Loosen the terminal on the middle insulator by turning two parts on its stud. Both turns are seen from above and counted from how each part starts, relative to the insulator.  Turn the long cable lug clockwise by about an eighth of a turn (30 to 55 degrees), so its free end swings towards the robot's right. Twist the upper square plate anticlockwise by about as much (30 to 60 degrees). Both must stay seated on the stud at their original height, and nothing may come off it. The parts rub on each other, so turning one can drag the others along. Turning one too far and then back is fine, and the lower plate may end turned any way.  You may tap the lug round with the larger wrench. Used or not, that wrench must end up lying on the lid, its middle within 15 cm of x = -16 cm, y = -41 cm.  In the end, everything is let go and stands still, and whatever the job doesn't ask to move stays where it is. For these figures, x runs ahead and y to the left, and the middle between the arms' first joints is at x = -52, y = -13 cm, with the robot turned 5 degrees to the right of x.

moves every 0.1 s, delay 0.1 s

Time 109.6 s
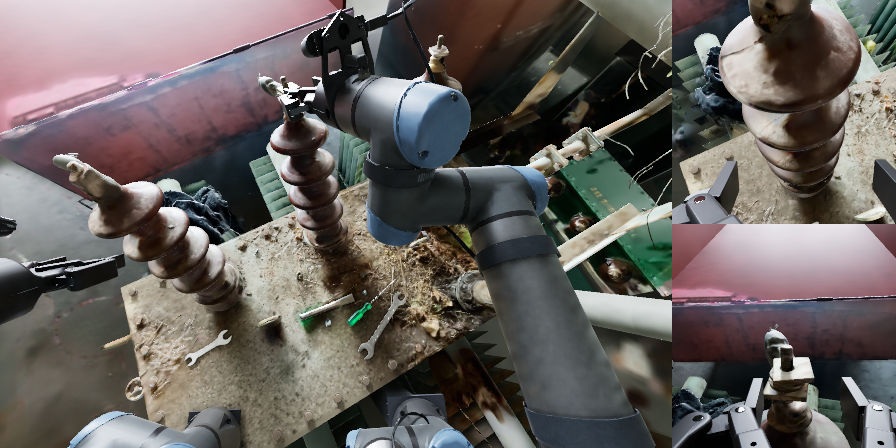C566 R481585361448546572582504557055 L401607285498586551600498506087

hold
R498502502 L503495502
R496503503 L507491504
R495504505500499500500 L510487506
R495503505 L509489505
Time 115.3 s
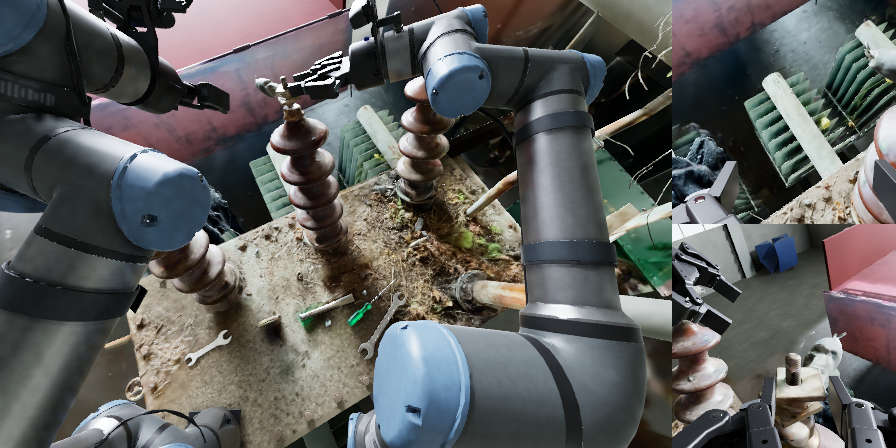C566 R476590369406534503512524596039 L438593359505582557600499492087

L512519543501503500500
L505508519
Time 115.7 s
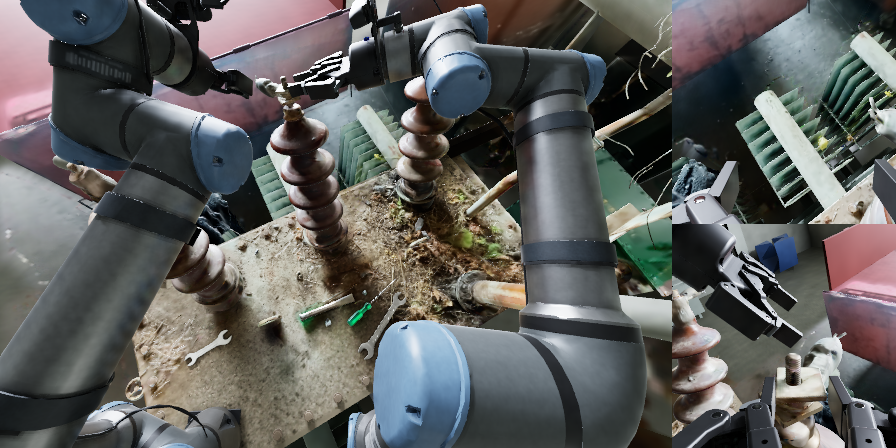C566 R476590369406534503512524596039 L442599374507581558599500489087

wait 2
L503502505
L507503509
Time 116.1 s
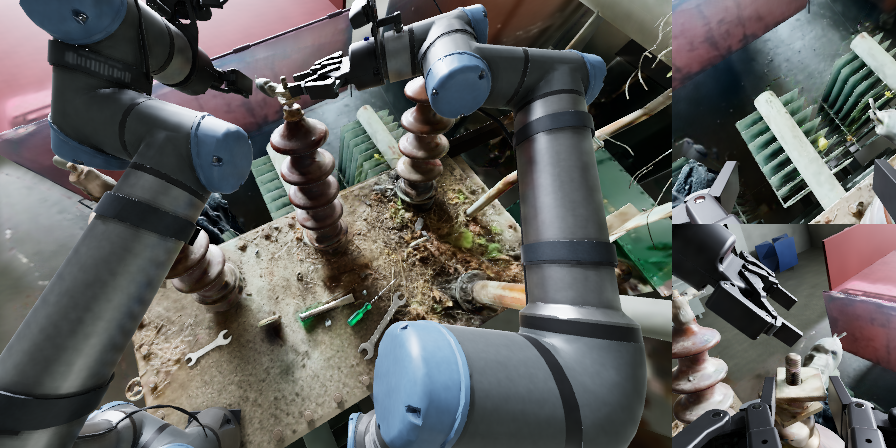C566 R476590369406534503512524596039 L442599374507581558599500489087

L507503509
L508502509500504500500
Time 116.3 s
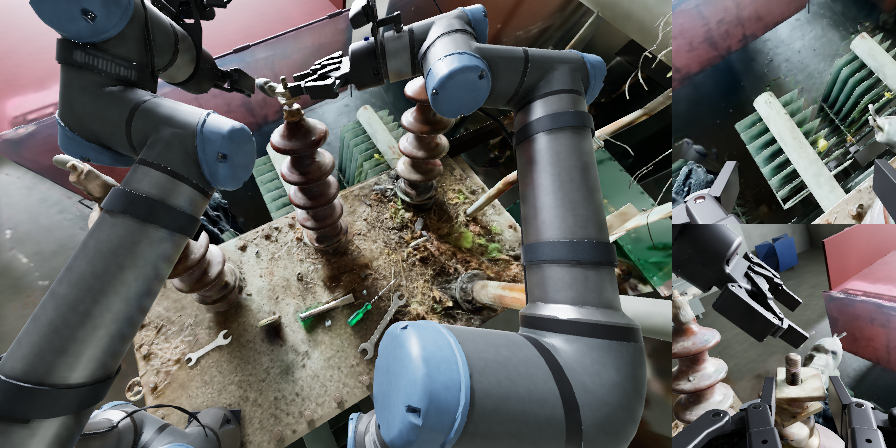C566 R476590369406534503512524596039 L444600376507581558599500489087

L507501511500507500500
L508501515500510500500
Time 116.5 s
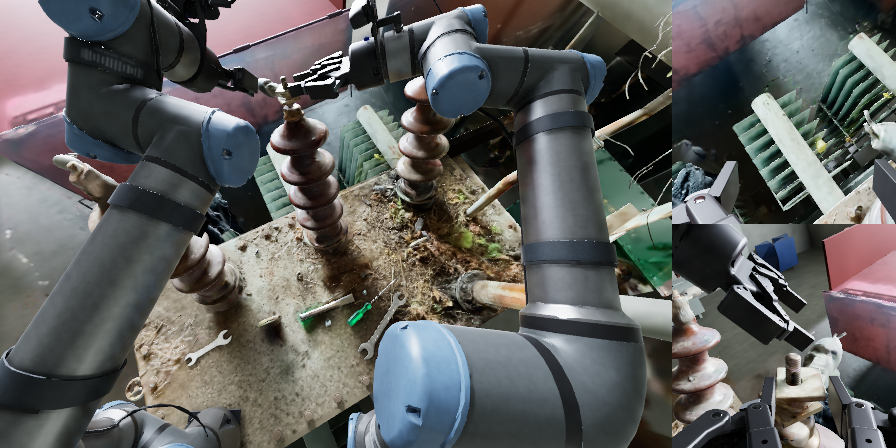C566 R476590369406534503512524596039 L445601377508581558599500486087

L507501515501510500500
L506501511501507500500
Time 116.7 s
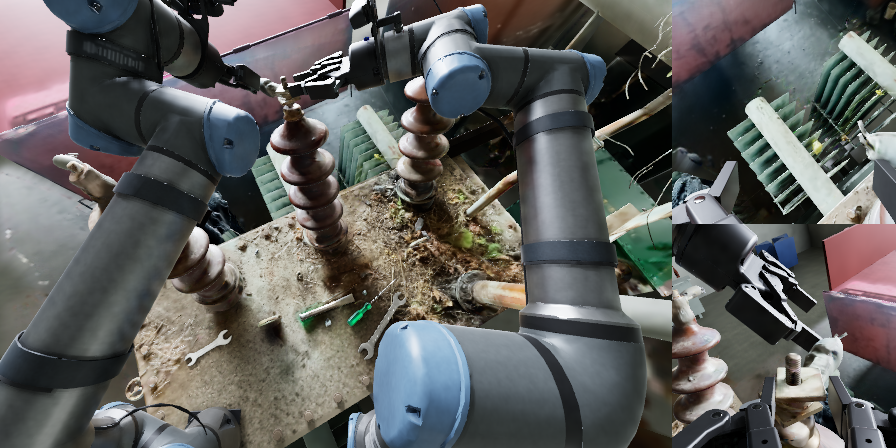C566 R476590369406534503512524596039 L446601380512581557598500480087

L507501510500508500500
L508501510500509500500
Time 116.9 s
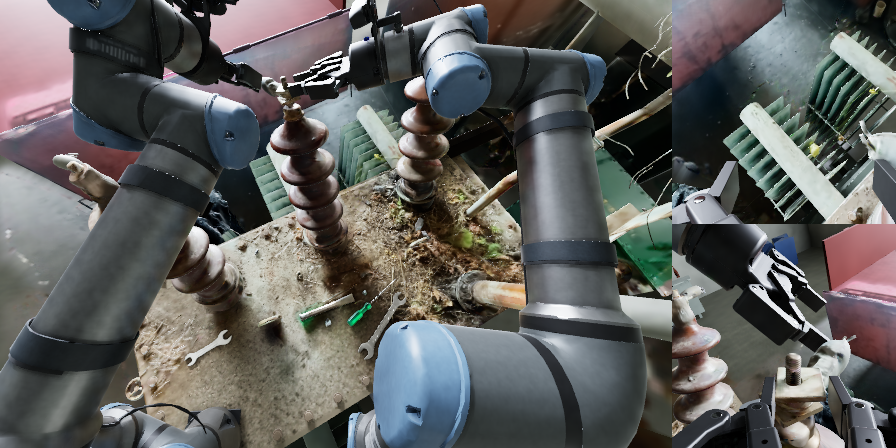C566 R476590369406534503512524596039 L447601382515581557597500475087

L510501513500512500500
L509501511500510500500
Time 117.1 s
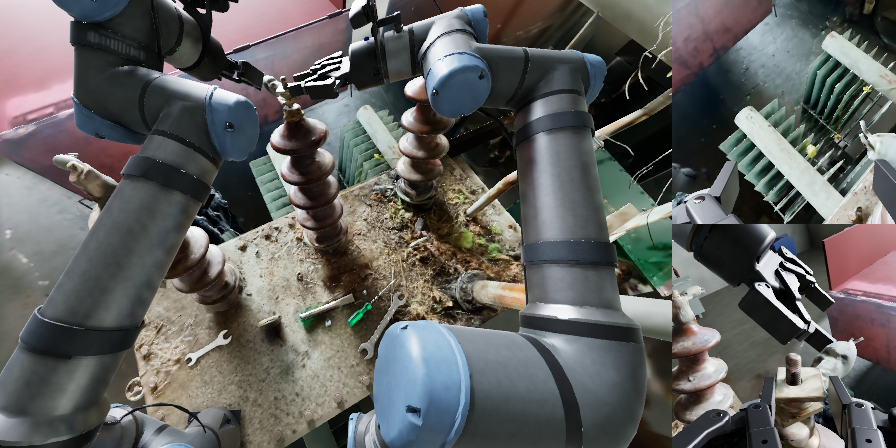C566 R476590369406534503512524596039 L449601384518581556595500469087

L511501511500510500500
L512501510500511500500
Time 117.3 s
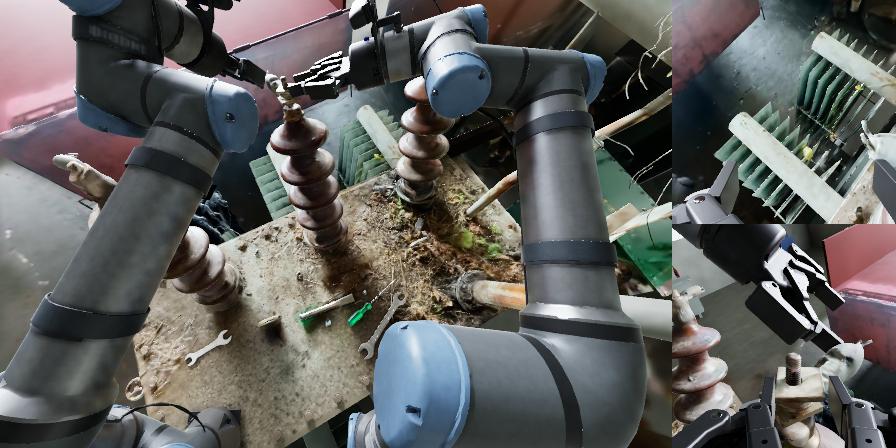C566 R476590368406534503512524596039 L450601386522581555593500463087

L513501511500512500500
L512501510499511500500
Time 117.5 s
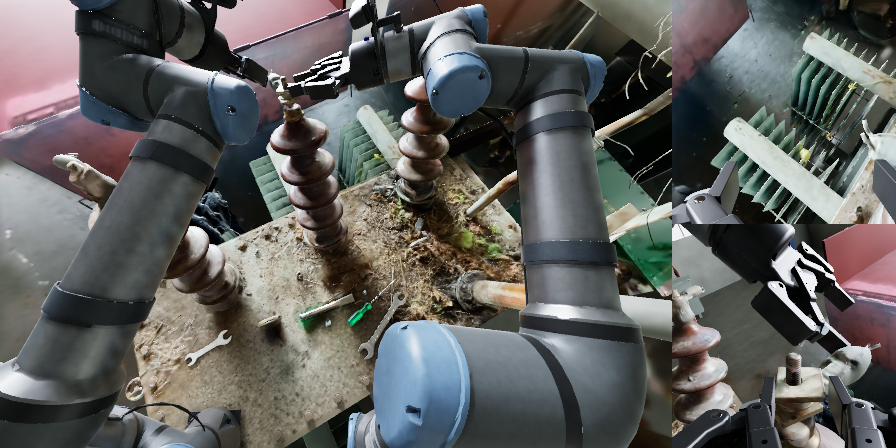C566 R476590368406534503512524596039 L453601388525581553590500457087

L512501509499510500500
L513500508500510500500
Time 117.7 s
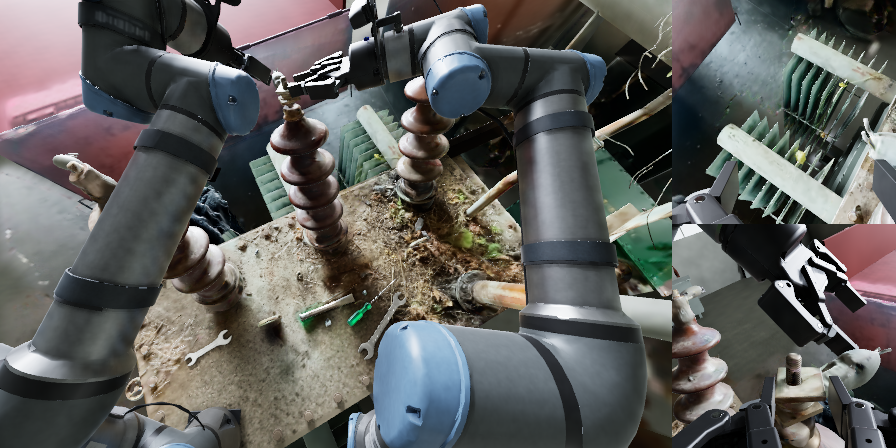C566 R476590368406534503512524596039 L455601390529581551587500451087

L514500508500511500500
L511500506500509500500
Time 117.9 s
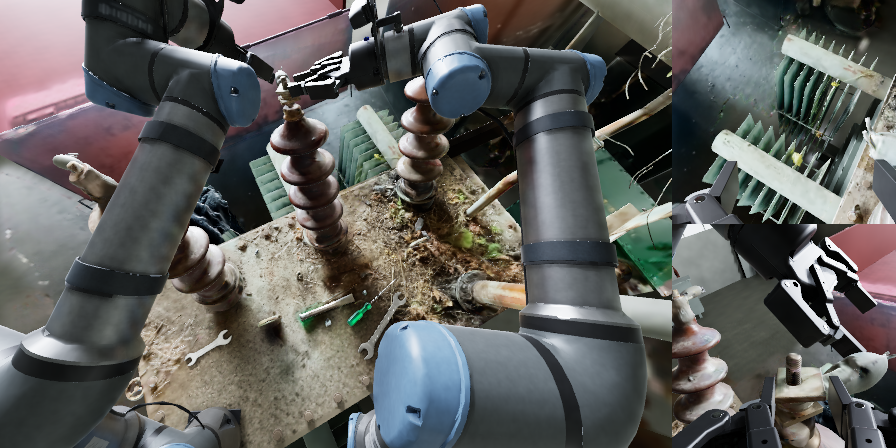C566 R476590368406534503512524596039 L457601392532581549584500445087

L508500505500506500500
L501497501
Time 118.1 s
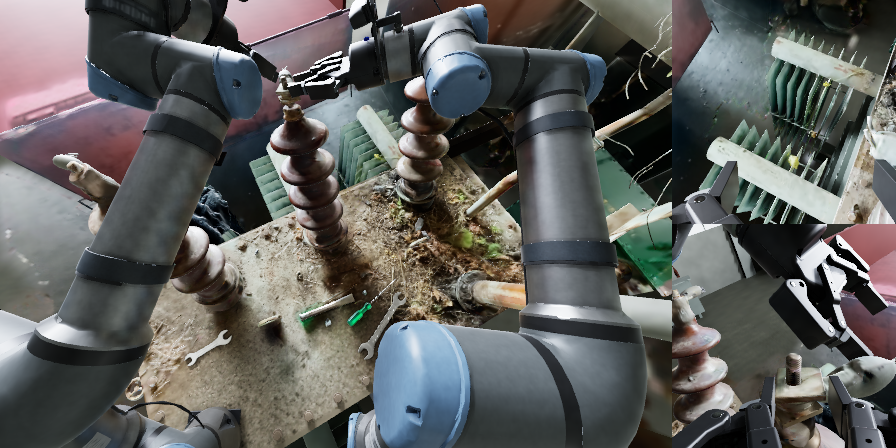C566 R476590368406534503512524596039 L459601393535581547580500440087

L497493500
L490484499501498499500
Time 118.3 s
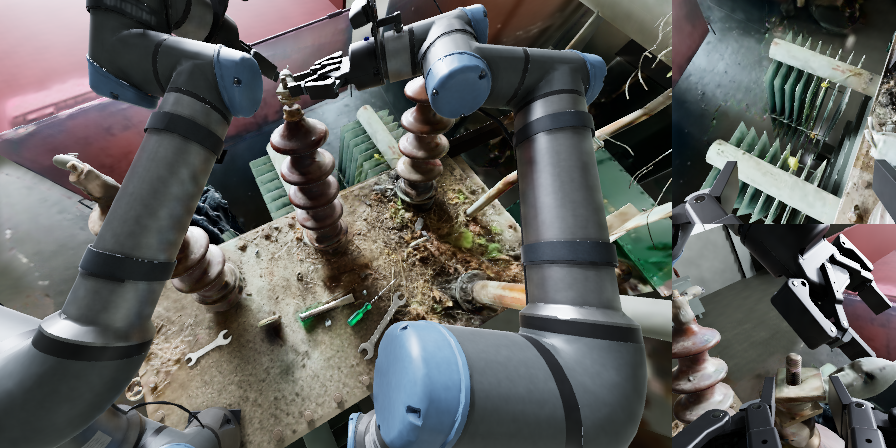C566 R476590368406534503512524596039 L459601393536581547580500439087

L487475499502496499500
L488470494505492497500
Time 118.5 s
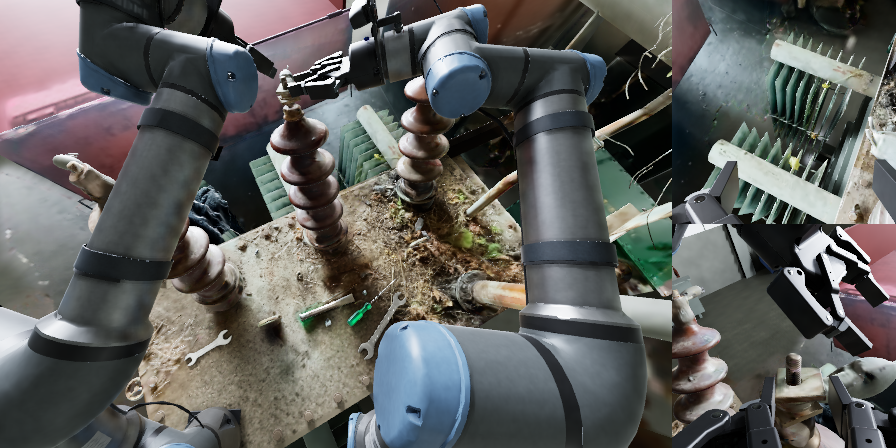C566 R476590368406534503512524596039 L458598393535580548580500440087

L492465488507489496500
L494465485508487495500
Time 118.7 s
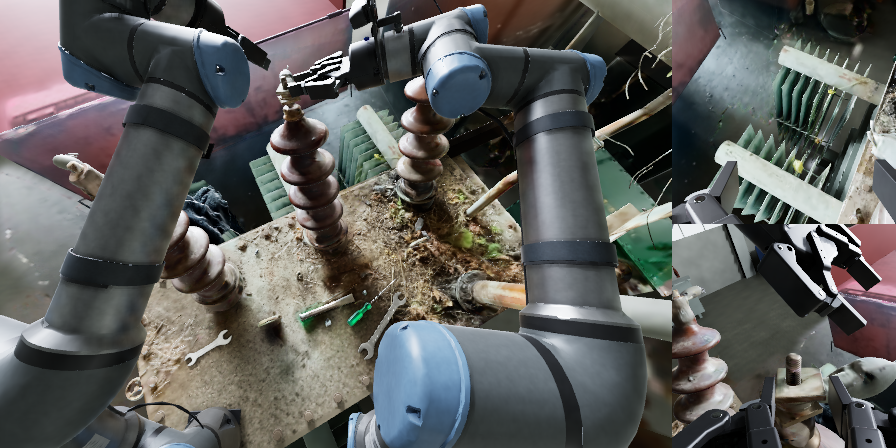C566 R476590368406534503512524596039 L455592392534578552583500445087

L496466486508488495500
L496472488507490496500
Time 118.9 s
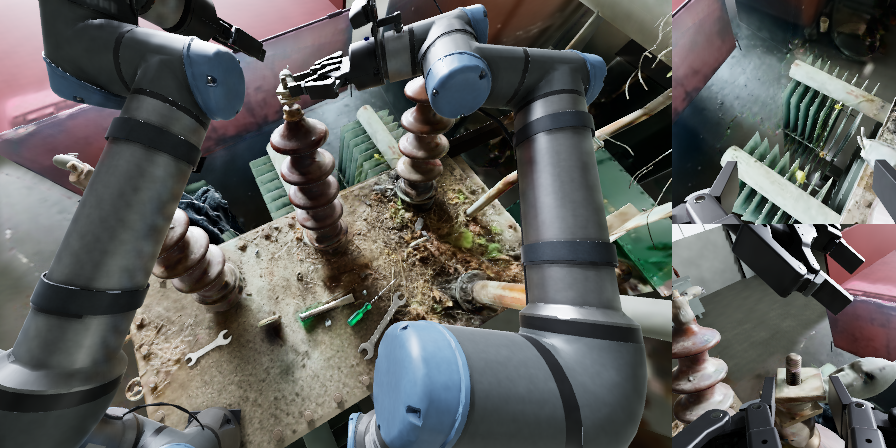C566 R476590368406534503512524596039 L454586389532575559588500452087

L497476489506492497500
L499487494503495498500
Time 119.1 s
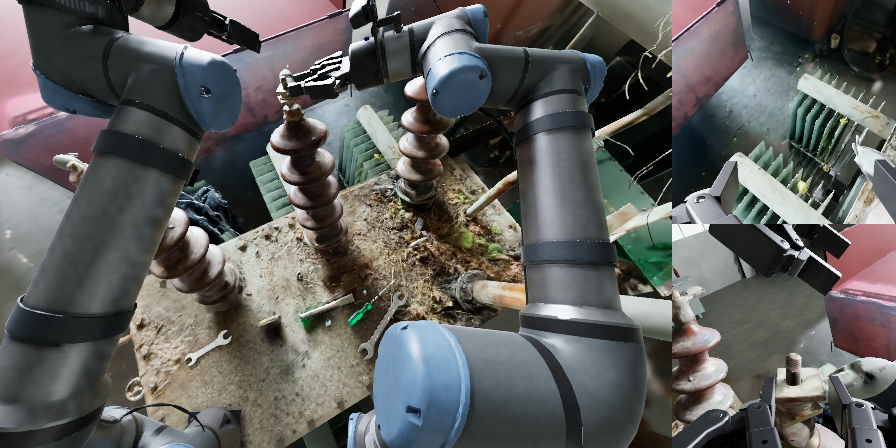C566 R476590368406534503512524596039 L453581387530571564590500457087

L500494497
hold
